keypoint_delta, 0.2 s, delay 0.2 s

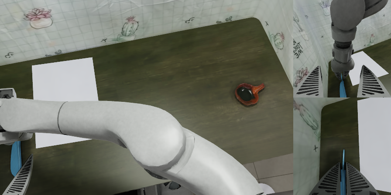R -395 859 232, -31 93 18, 94 27 21, 14. L -340 685 120, -13 35 93, 96 29 3, 119. Camera 886, 0 93 37, 100 0 0

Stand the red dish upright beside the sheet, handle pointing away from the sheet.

R532462506448485502563514518
